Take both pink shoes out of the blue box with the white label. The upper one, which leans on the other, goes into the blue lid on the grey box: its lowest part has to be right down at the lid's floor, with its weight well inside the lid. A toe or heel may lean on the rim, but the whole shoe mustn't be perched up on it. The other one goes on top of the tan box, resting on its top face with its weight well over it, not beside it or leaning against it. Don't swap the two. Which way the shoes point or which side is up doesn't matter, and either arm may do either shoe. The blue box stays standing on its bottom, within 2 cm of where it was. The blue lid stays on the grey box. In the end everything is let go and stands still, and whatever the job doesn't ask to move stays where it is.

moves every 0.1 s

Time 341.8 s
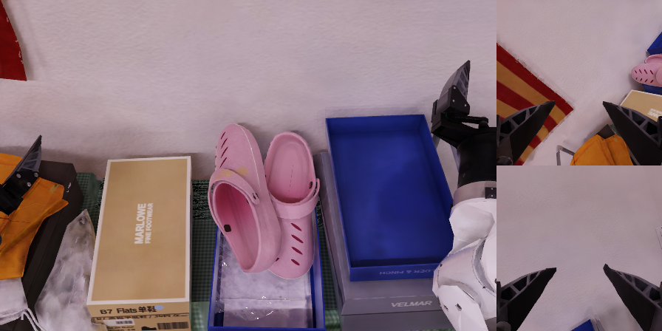C552 R580624377524483595593531482087e603667255 L430633370524522594568566467088e404612230

R490504498498499501500 L503503497497499498500
R480508495496499502500 L506506495495499496500
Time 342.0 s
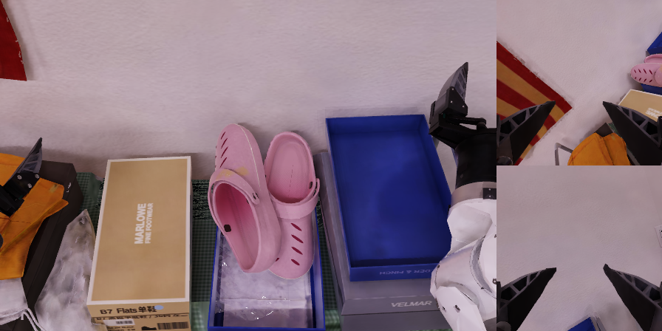C552 R579625376525485596593531481087e603667255 L430635369524524594569564466088e404612230

R469512493495498502494 L509506492494499495500
R465514493494497502494 L510507491492499494500
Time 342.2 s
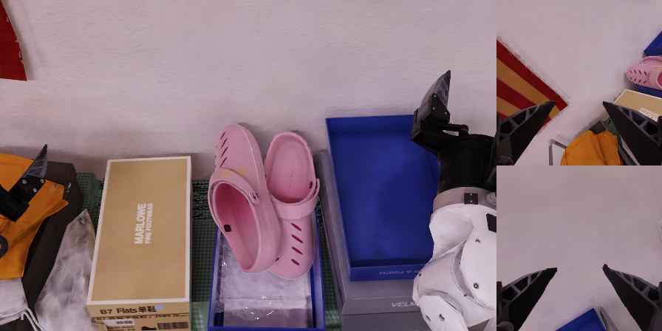C552 R573627375524489596593532481084e600668256 L432637368524528593572559464088e404611230

R464515493494497503500 L511506491492499493500
R464514493494497503494 L510505492493499494500
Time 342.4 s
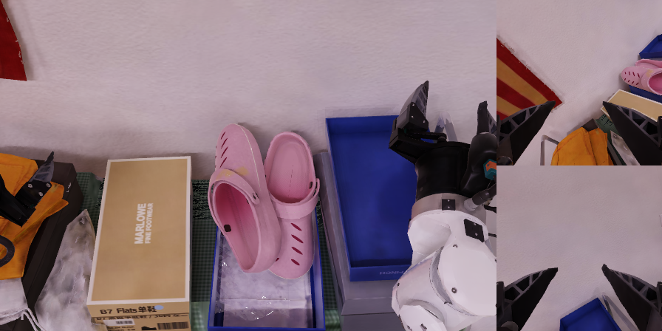C552 R566630373523494597592533481081e597669258 L434638366524533591575553461088e404611229

R464515492493497503494 L511506492493499494500
R464514492494498503500 L511507491492499493500
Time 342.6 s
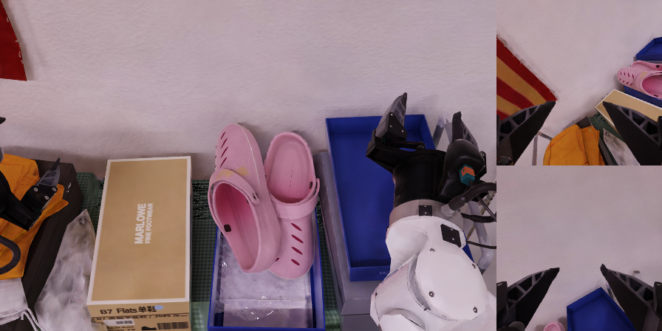C552 R559633372522499598592534480077e594670259 L436640364525537590578547459088e404611229

R477507495497498501500 L507504494495499496500
R476508495496498501494 L506503495496499497500
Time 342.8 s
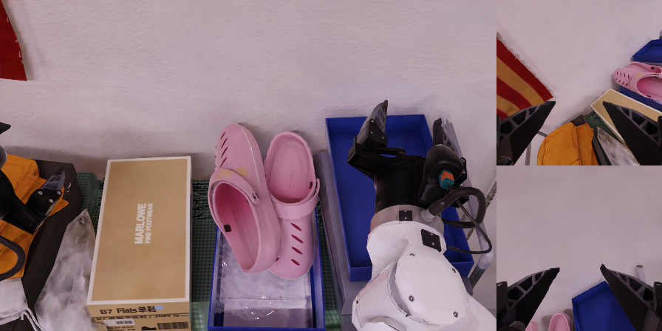C552 R555635371521502598592534480075e591671260 L437641363525539588580543458088e404611229

R472511494494498503494 L508505493494499495500
R462513492494497503500 L510506492492499493500
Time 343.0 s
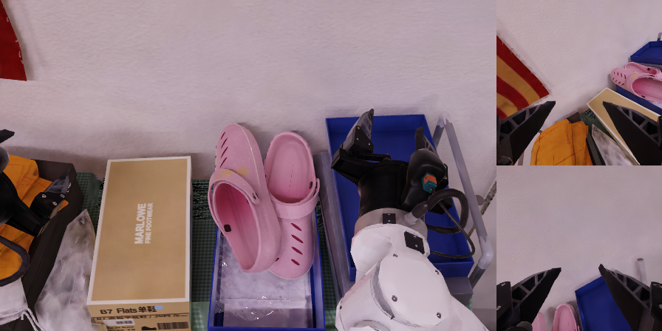C552 R549638369519507598591535479071e588671261 L438643362526543587582538457088e404611229

R477507495497498501500 L507503495495500496500
R476507495496498502494 L507503495496499497500
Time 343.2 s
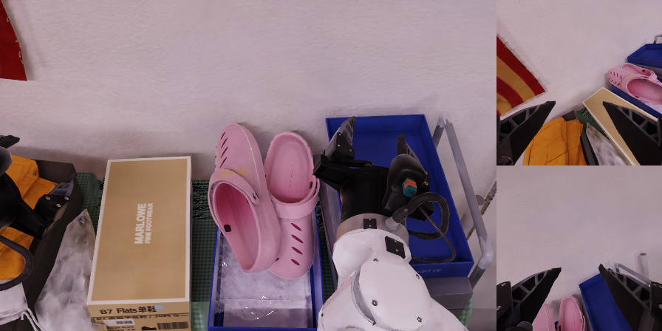C552 R544640368518510598591536479070e585672262 L439644360526545585583533456088e404610229

R472510494494498503494 L509506493493498495500
R464512492494497503500 L511507492492499494500
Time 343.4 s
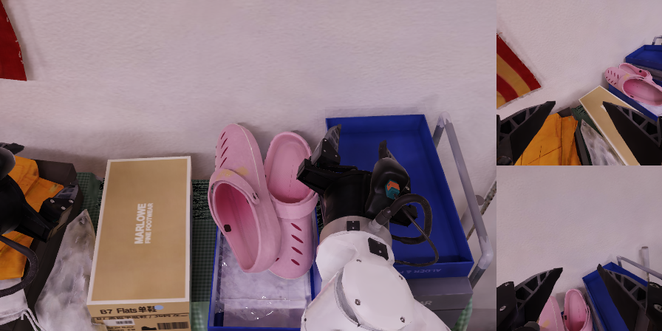C552 R538642367517515598591537479066e582672263 L441645359527549583585527456088e404610229

R479508495497498501500 L507503495496500496500
R477508495496498501495 L506504495496499496500
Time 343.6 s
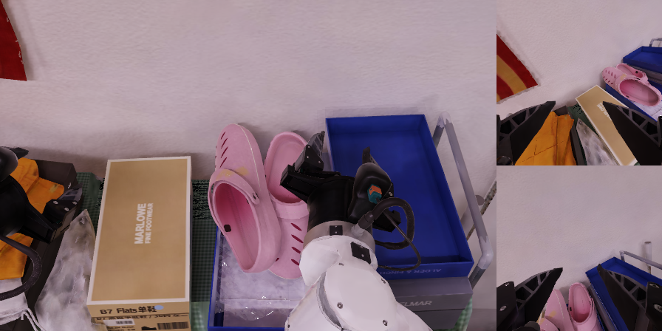C552 R535643366515516597591537480066e579672264 L442646358528550582586525455088e404610229

R472512494494499502495e475505502 L509508492493499494500
R463513492494497503500e469506502 L510508492492499494500
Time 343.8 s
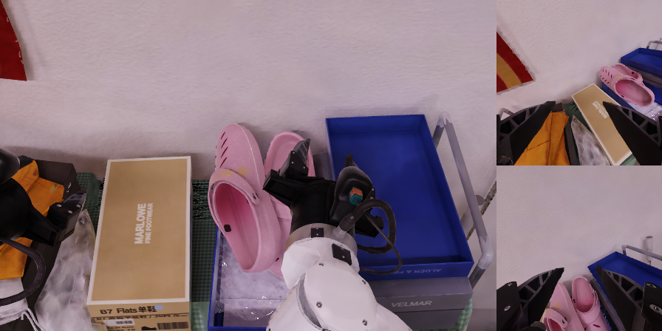C552 R528646364514521597590538479062e574673265 L444648356530554579588517455088e404610229

R478509495496498503500 L507505495495499497500
R480509495496499502494 L506505495496499497500
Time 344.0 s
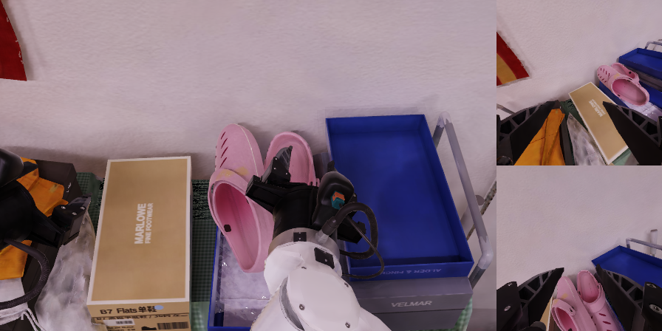C552 R523648363513524596590539478060e570674265 L445649355530556577589513456088e404610229

R473513494494499502494 L509507493493499495500
R463515492493497503500 L510508492492499494500
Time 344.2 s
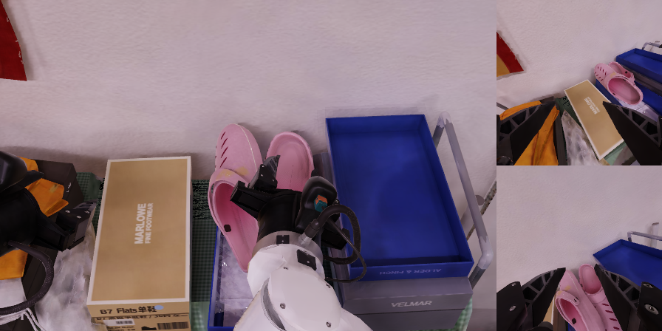C552 R517651362511529595589539478056e566674265 L447650353532559574589507456088e405610229

R478507495496498502500 L506504496496499497500
R480509497497499502494e480505497 L503504497497499498500
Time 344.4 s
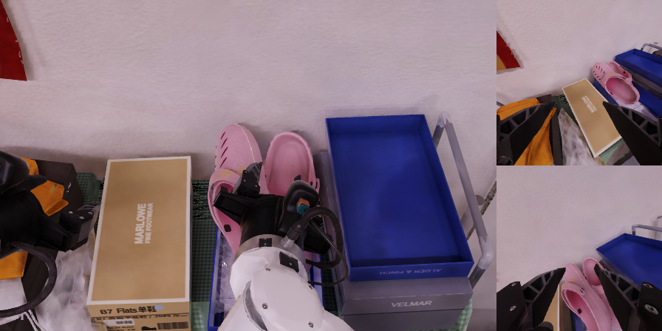C552 R513652361510532594589540477055e562674265 L448651353533560573590504456088e405610230

R474516498496499502494e474506495 L505504496497500497500
R465523496494498502500 L505504496496500497500
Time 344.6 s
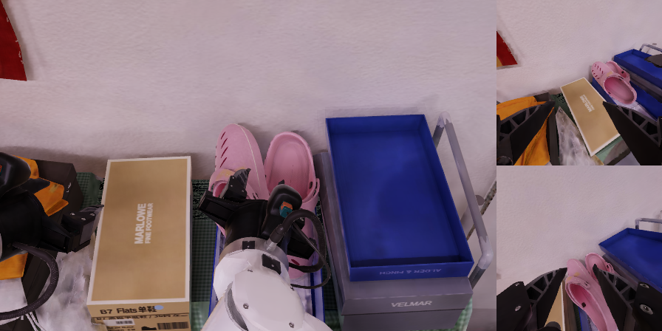C552 R507656361508535593589540477051e557675264 L449652352534561572590501457088e405610230

R480513498497499501500 L503503497497500498500
R483515501498499501500
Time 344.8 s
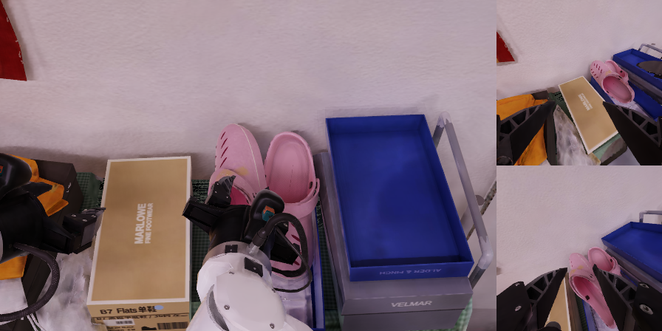C552 R503658361508537593588540477051e554675264 L449652351534562571590499457088e405610230

R479522504497499502500
R475526503496499501500
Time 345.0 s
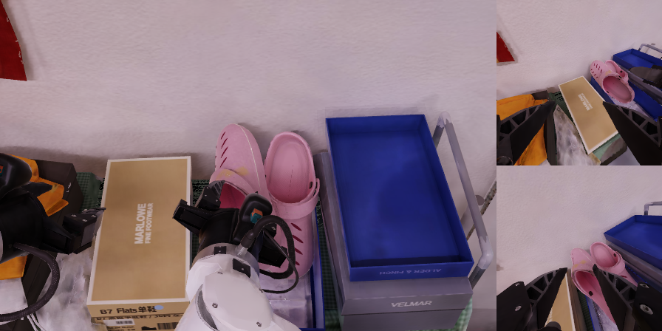C552 R499663361506539592588541476051e552676263 L449652351535562571590499457088e405610230

R483517502e485503495
R488514503e488504495
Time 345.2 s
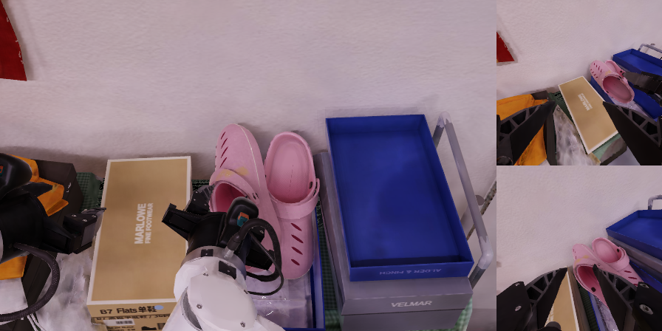C552 R496666362506539592588541476051e549676262 L449652351535562571590499456088e405610230

R490516505
R492516505
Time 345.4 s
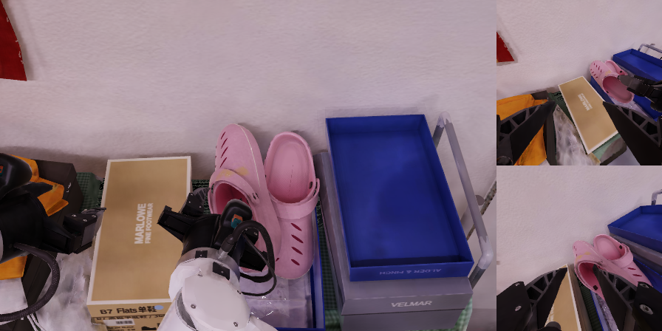C552 R494669363506540592588541476051e548676262 L449652351535562571590499456088e405610230

R493513503
R493510502
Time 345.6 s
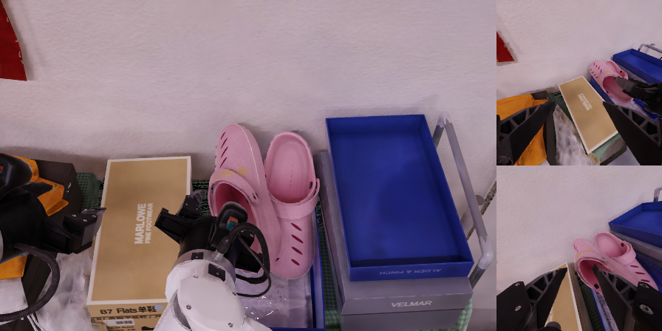C552 R493671364506540592588541476051e547676262 L449652351535562571590499456088e405610230

R494508502
R495507502
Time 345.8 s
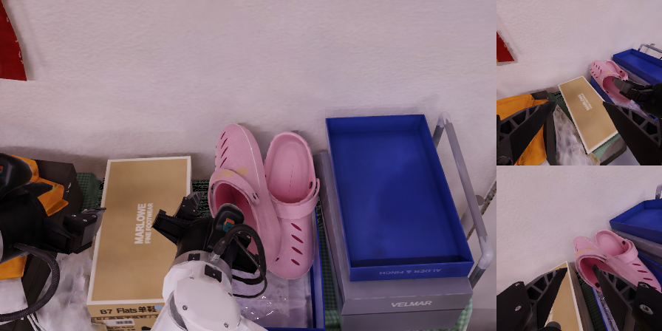C552 R492673364506540591588541476051e546676262 L449652351535562571590499456088e405610230

R496506502499499501500
R496506502
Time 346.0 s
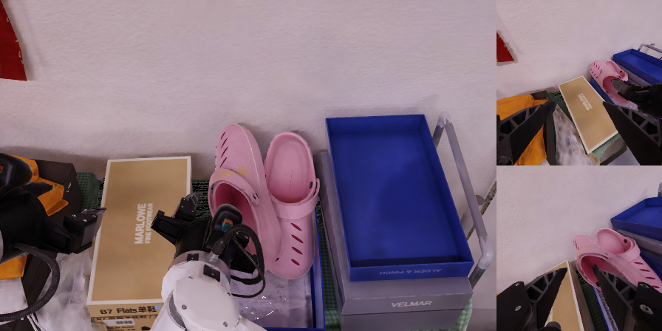C552 R491674365506540591588541476051e546676261 L449652351535562571590499456088e405610230

R496506502
R497504501
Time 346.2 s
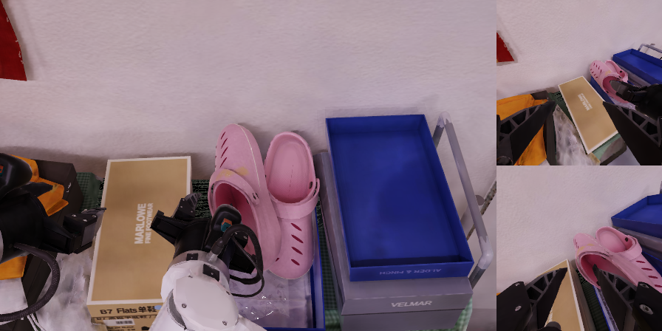C552 R491675365505541591588541476051e546676261 L449652351535562571590499456088e405610230

R498501500
hold
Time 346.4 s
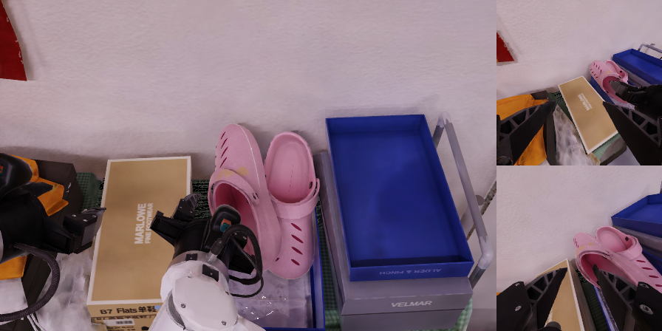C552 R491675365505541591588541476051e545676261 L449652351535562571590499456088e405610230

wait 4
R500504509
R500508518
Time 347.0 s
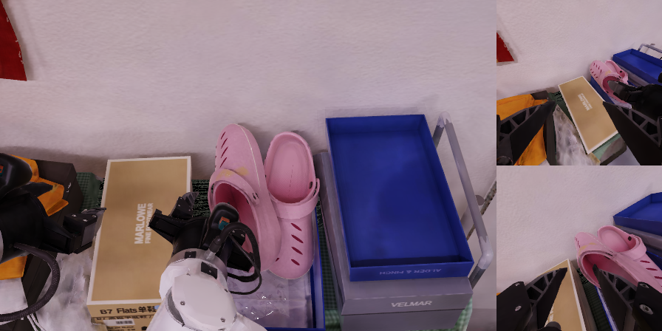C552 R490677368505541591588541477051e545675262 L449652351535562571590499456088e405610230

R502512527500502500500
R502513532
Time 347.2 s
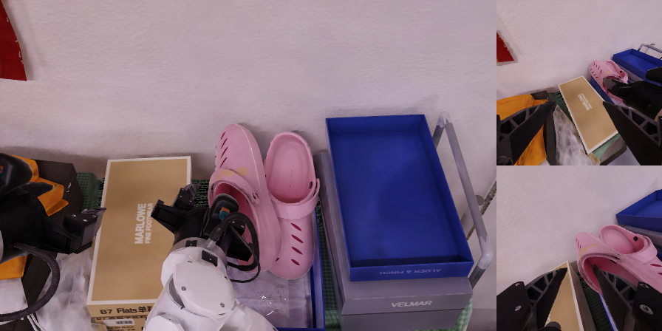C552 R490679374505540591588542477051e543672263 L449652351535562571590499456088e405610230

R503508520
R504507516
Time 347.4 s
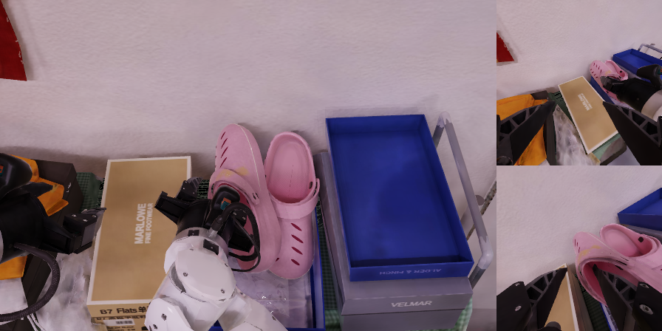C552 R491681377506541591588541476051e541670264 L449652351535562571590499456088e405610230

R501508520
R503509519e494480506
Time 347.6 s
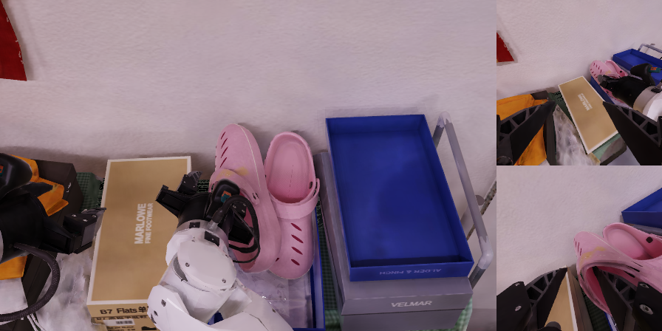C552 R490683382506541591587542476051e539665265 L449652351535562571590499456088e405610230

R503507515e494481505
R503501509500500499460
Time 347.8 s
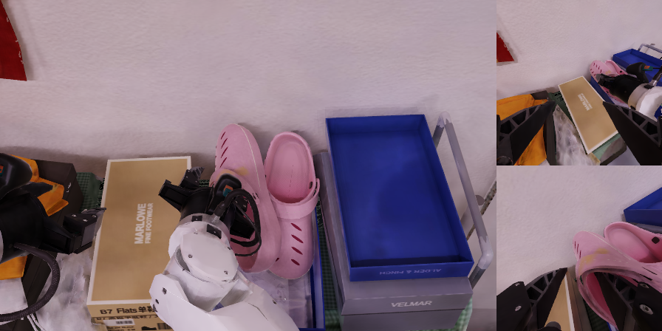C552 R491684385506541591587542476043e538662266 L449652351535562571590499456088e405610230

R501501502500500500460
R500500500500500500464
